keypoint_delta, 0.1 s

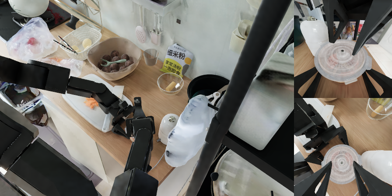R -30 845 542, -8 82 56, 99 0 14, 55. L -46 899 560, 71 26 -65, -67 -1 -74, 93. Camera 940, 0 78 63, 100 0 0

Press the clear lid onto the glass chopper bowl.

R501513497495500498504502499 L500500500504500505496500496
